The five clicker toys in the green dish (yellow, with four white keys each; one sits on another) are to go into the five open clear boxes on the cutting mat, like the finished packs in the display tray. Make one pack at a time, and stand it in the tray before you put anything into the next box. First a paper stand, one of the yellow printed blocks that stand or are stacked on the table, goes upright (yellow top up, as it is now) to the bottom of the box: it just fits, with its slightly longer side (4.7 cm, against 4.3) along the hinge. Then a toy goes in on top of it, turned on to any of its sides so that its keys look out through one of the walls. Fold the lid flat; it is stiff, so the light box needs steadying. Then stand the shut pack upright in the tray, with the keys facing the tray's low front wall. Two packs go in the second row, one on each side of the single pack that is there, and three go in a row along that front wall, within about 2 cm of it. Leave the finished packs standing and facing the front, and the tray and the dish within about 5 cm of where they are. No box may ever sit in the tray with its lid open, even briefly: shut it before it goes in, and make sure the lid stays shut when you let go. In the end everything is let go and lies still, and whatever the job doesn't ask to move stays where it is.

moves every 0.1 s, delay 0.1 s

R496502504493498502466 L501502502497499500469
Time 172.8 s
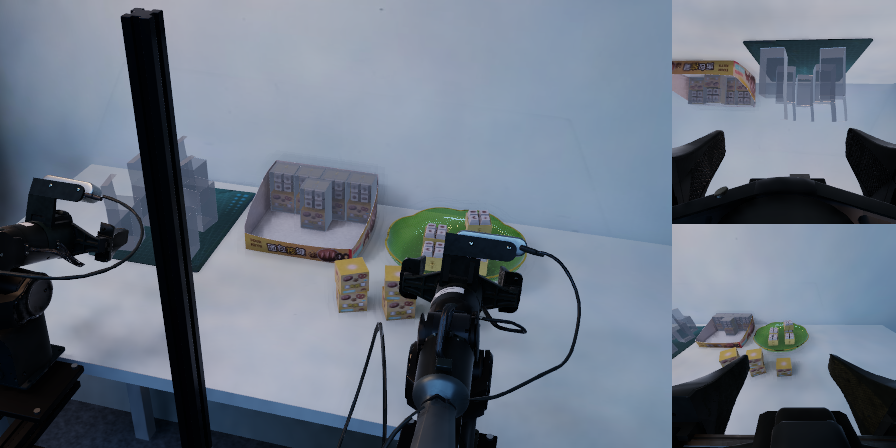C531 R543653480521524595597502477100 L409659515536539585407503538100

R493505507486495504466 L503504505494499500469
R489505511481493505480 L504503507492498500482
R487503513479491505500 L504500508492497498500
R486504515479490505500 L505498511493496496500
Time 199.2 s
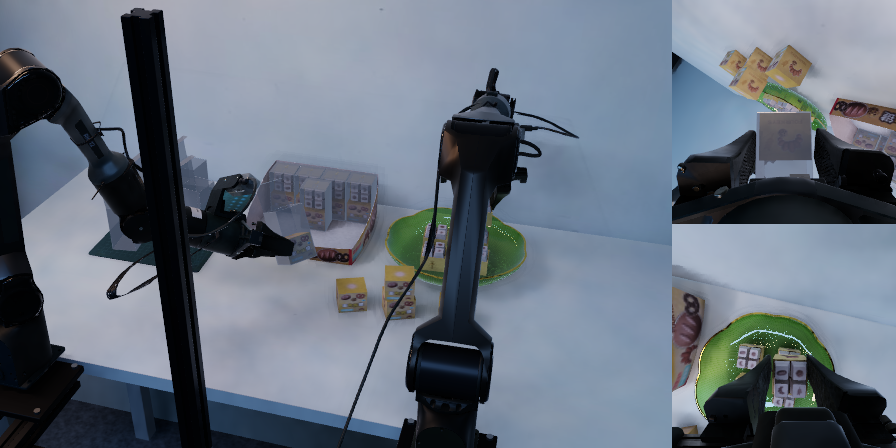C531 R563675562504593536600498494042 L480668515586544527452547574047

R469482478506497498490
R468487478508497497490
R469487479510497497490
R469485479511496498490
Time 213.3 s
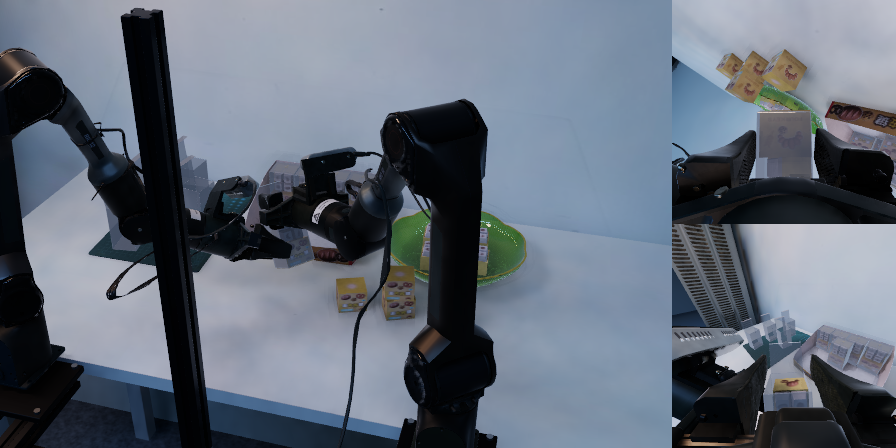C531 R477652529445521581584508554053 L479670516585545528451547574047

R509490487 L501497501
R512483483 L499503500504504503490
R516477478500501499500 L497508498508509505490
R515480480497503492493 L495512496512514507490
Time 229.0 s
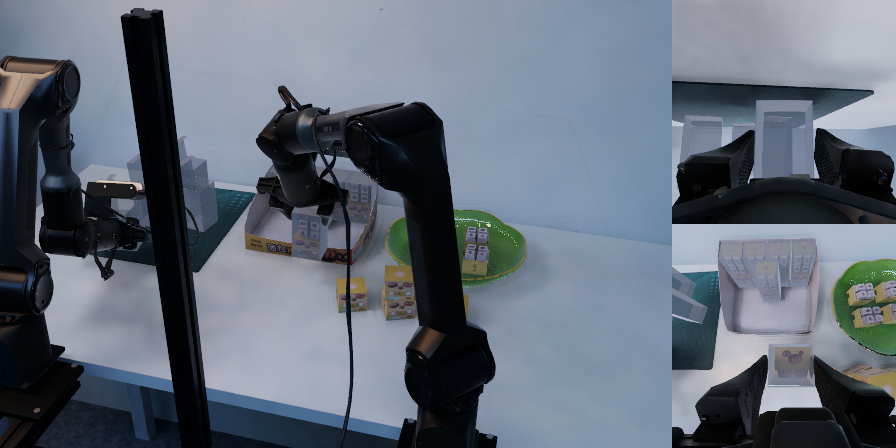C531 R490667538512586549596502472051 L405689563514549586401500515047

R517497540 L500507496496501501490
R516498540501500501490 L500507495496501501490
R511498528 L501507495497501501490
R509500525 L501507495496501501490
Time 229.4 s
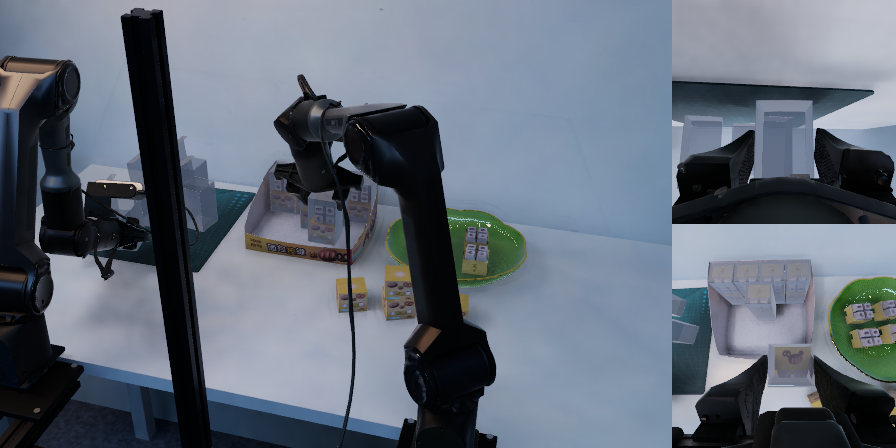C531 R497668550514586549596501471051 L405689563514549586401500515047

R509500524 L501507495496501501490
R508500525501499501490 L500507495496501501490
R507498520 L500507495496501501490
R505498517 L501507495496501501490
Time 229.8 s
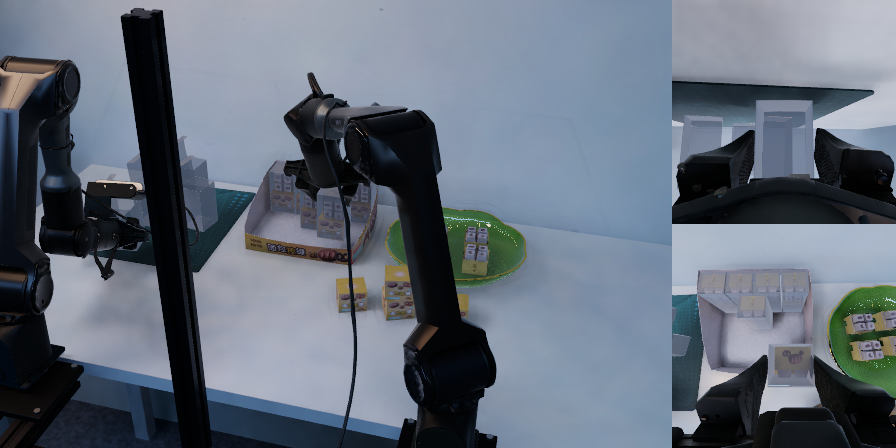C531 R500670556514587548596500471051 L405689563514549586401500515047

R504498515 L500507495496501501490
R503498514 L501507495496501501490
R504498514 L501507495497501501490
R503498513 L500507495496501501490
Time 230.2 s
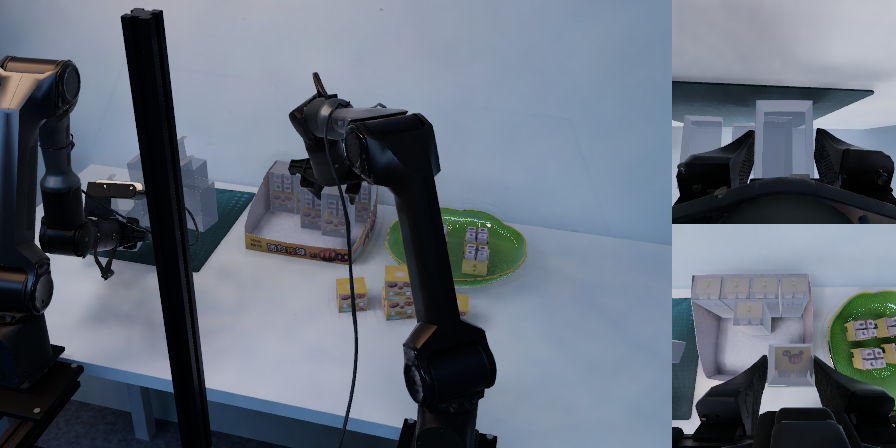C531 R502671560514587548596500471051 L405689563514549586401500515047

R503497513502499501490 L501507495496501501490
R503497513 L501507495496501501490
R502496511 L500507495496501501490
R501495508 L501507495496501501490
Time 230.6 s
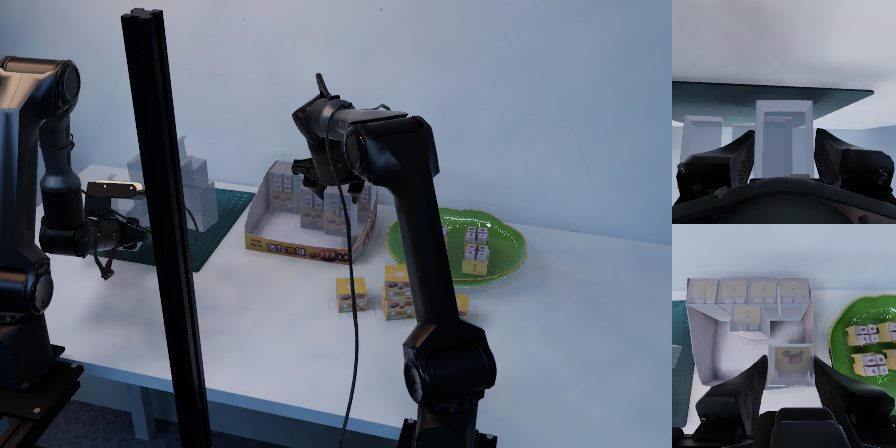C531 R503672562515587548596499472051 L405689563514549586401500515047

R500494506 L501507495496501501490
R499494506 L500507495496501501490
R499494506 L501507495496501501490
R499494505 L501507495496501501490
R499494505 L500507495496501501490
R499494505 L501507495496501501490
R499494505 L501507495496501501490
R499494505 L500507495496501501490
R499494505 L500507495496501501490
R500495505 L501507495496501501490
R500496504 L501507495496501501490
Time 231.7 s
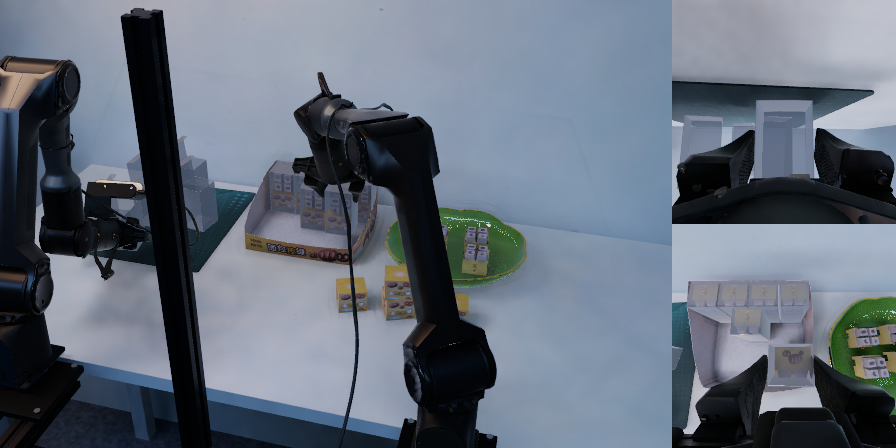C531 R503672563514586548596500472051 L405689563514549586401500515047

R499498502 L501507495496501501490
R499499502 L501507495496501501490
R499499502 L501507495496501501490
R499499502 L501507495496501501490
R499499502 L500507495496501501490
R499498502 L500507495496501501490
R499499502 L500507495497501501490
L500507495497501501490
L501507495497501501490
L500507495497501501490
L500507495497501501490
L500507495497501501490
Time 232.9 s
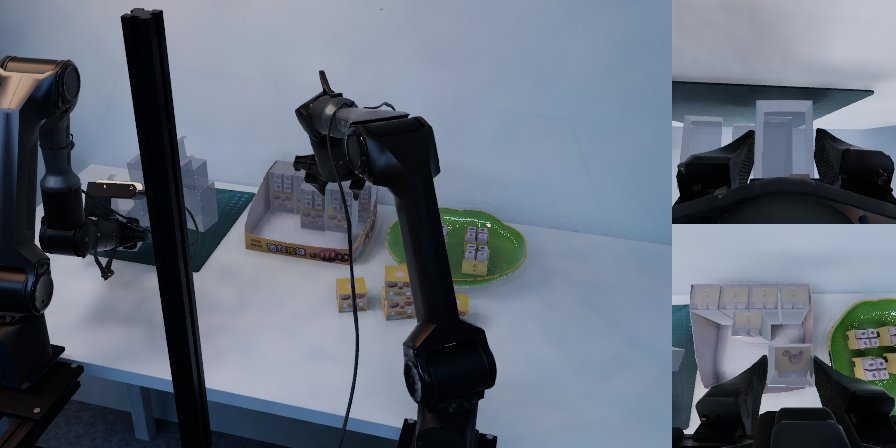C531 R503671564514586549596501472051 L405689563514549586401500515047

L500507495497501501490
L500507495497501501490
L500507496497500501490
R501501502 L500506496497500501490
R502502505 L500506496497500501490
R502502505 L500506496497500500490
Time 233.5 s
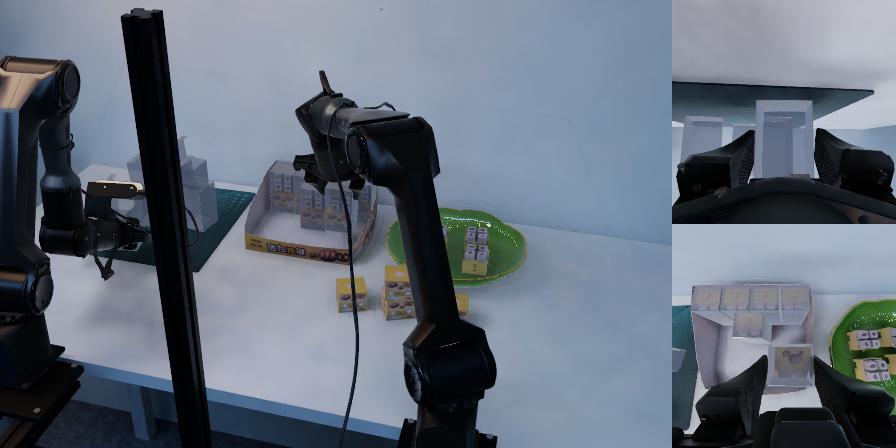C531 R503671564513586549596501472051 L405689563514549586401500516047

R502503506 L500506496497500500490
R502503506 L500506496497500500490
R502503505 L500506496497500501490
R502504505 L500506496497500501490
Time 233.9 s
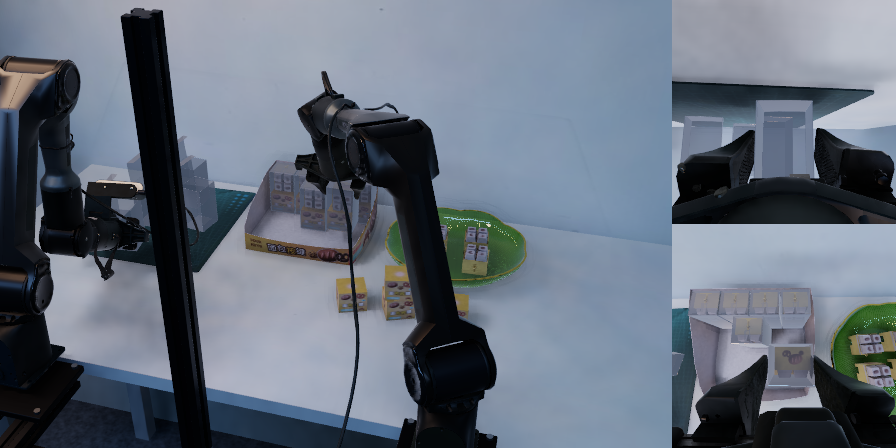C531 R504672567513586550596501472051 L405689563514549586401500516047

R502504506 L499506496497500501490
R502503505 L499506496497500500490
R503503505 L500506496497500500490
R503503505 L500506496497500500490
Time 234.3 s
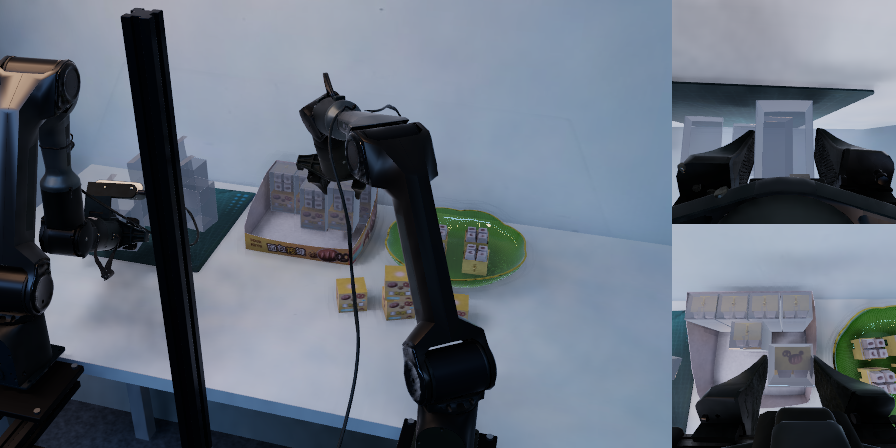C531 R504673569513586550596502472051 L405689563514549586401500516047

R503503504 L500506496497500501490
R503504504 L500506496497500501490
R504504504 L500506496497500501490
R503504503 L500506496
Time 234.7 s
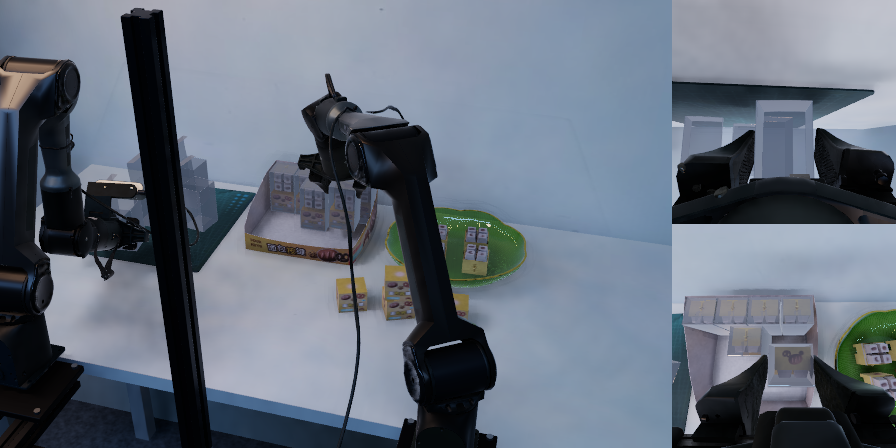C531 R505674571513586550596502473051 L405689563514549586401500516047

R504504503 L500506496497500500490
R504504504 L500506496
R504503503 L500506496
R504504503499501499490 L499506496
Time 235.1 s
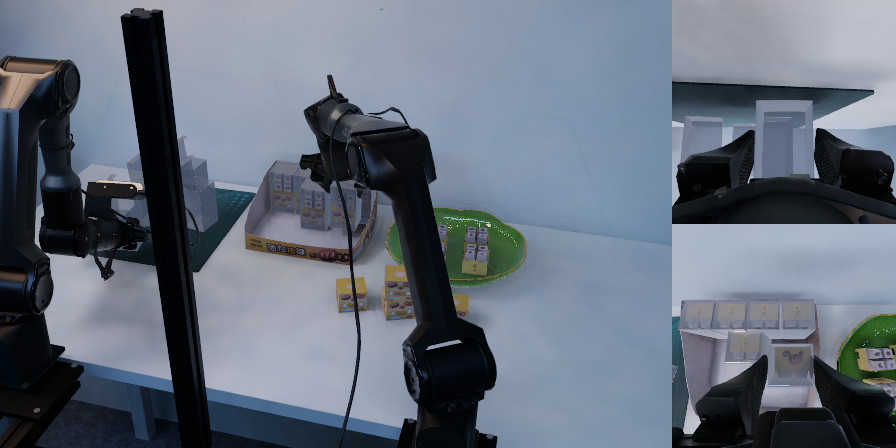C531 R505675573512585550596502473051 L405689563514549586401500516047

R504504503 L499506496
R503504503 L499505496
R504505503 L500506496
R504506502 L500506496
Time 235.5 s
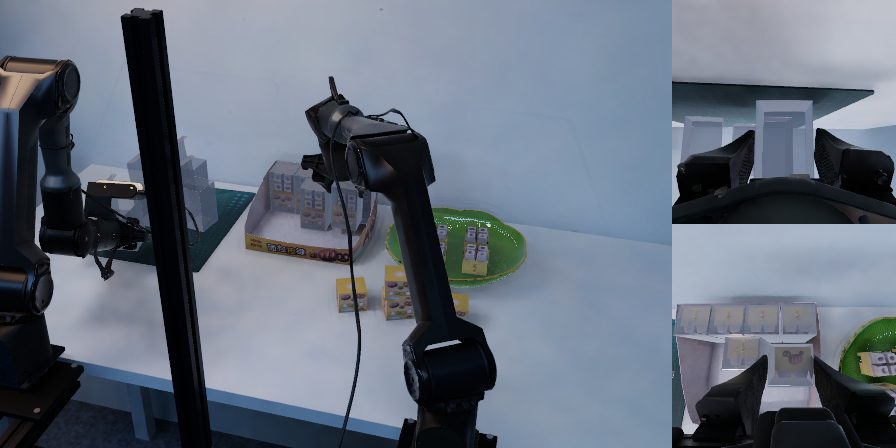C531 R506677575513585551596502472051 L405689563514549586401500516047

R503506501 L500506496
R503507500 L500506496
R502508499 L500506496
R502507499 L500505496
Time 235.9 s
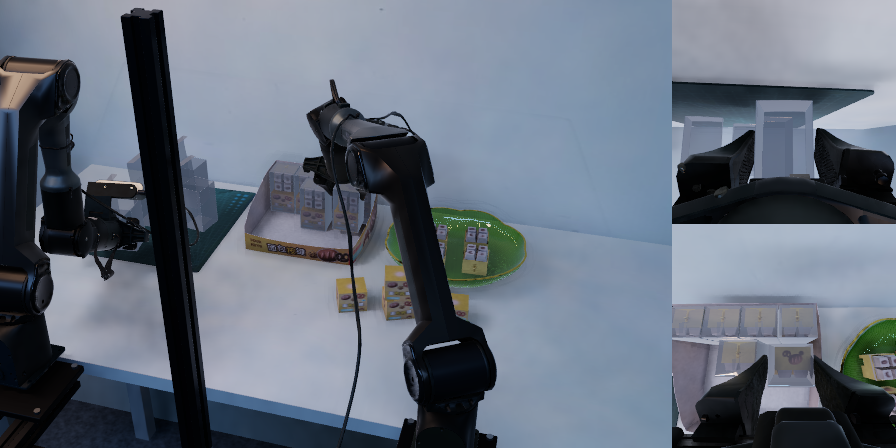C531 R507679576513586550596502472051 L405689563514549586401500516047

R501507499 L500505496
R501508499 L499505496
R500508499 L499505496
R501510498 L499505496
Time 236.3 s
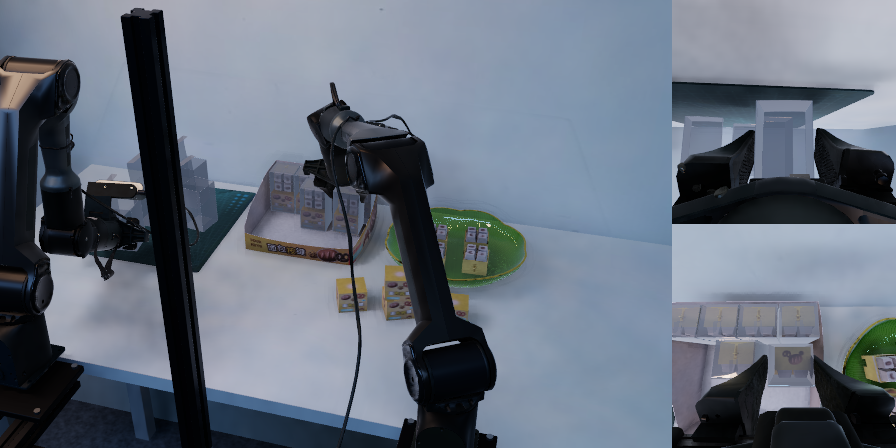C531 R507680577513586550596502473051 L405689563514549586401500516047

R502512498 L500505496
R502512498 L500505496
R502512498 L500505497
R502515497 L500505497
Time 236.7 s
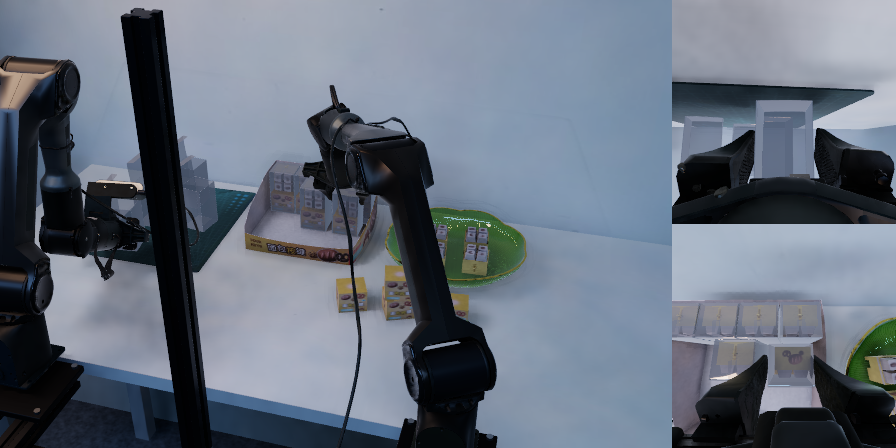C531 R506681577512585551596502473051 L405689563514549586401500516047

R500500500500500500490 L500505497
L500505497
L500505497
R500502499 L500505497
R500502499500500500514 L500505497
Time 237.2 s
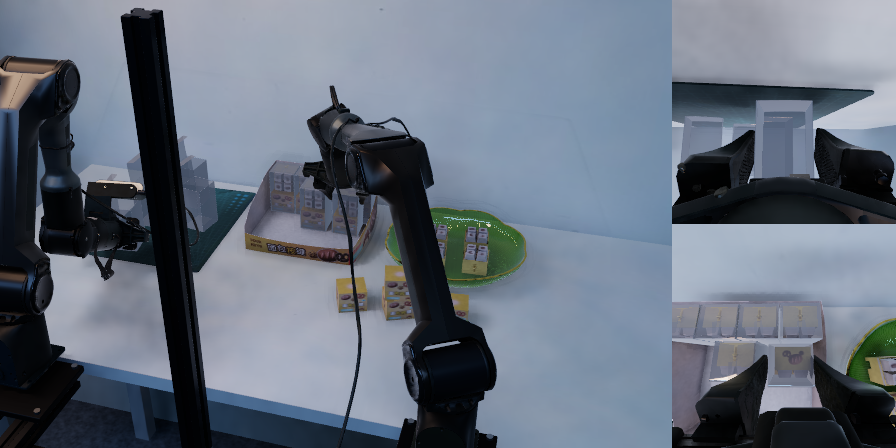C531 R506681577512585551596502473051 L405689563514549586401500516047

R501502499500500500509 L500504498
L499503498
R501502499 L499504498
R501502498 L500503498
